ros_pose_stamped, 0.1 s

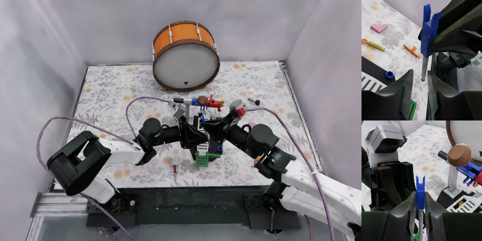R 225 -54 239, 67 74 -2, 72 -66 -23, 10. L 204 -47 177, 20 -98 2, -81 -15 56, 22. Camera -126 23 853, 51 2 -86, 0 -100 -2
right_pose: {position: {x: 0.2254, y: -0.0539, z: 0.2388}, orientation: {x: -0.683, y: -0.214, z: -0.602, w: 0.355}}
right_gripper: {position: 0.0104}
left_pose: {position: {x: 0.2041, y: -0.0469, z: 0.1771}, orientation: {x: 0.649, y: -0.263, z: 0.395, w: 0.595}}
left_gripper: {position: 0.0222}

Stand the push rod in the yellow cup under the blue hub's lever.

right_pose: {position: {x: 0.2255, y: -0.0539, z: 0.2389}, orientation: {x: -0.683, y: -0.214, z: -0.602, w: 0.355}}
right_gripper: {position: 0.0000}
left_pose: {position: {x: 0.2059, y: -0.0536, z: 0.1921}, orientation: {x: 0.632, y: -0.271, z: 0.412, w: 0.598}}
